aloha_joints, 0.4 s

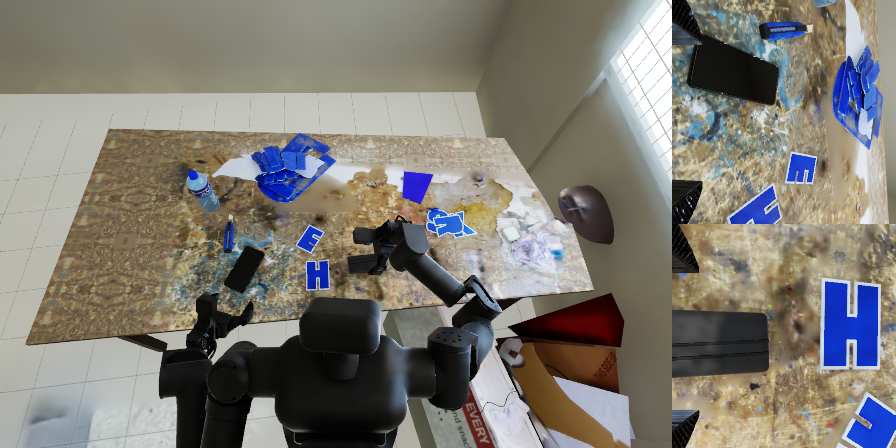R joints -38 -35 49 -107 24 46 86, 427 -99 61, -5 34 -94, 100 9 -1, 105. L joints 59 10 47 -159 29 47 -29, 255 340 154, 76 -20 -61, -24 -97 2, 105. Camera -82 0 1311, 47 1 -88, 1 -100 -1
[1.030, 0.170, 0.821, -2.771, 0.509, 0.812, -0.504, 1.00, -0.664, -0.604, 0.850, -1.861, 0.423, 0.808, 1.496, 1.00]

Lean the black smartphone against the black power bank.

[1.030, 0.170, 0.821, -2.771, 0.509, 0.812, -0.504, 1.00, -0.724, -0.632, 0.871, -1.917, 0.395, 0.867, 1.523, 1.00]
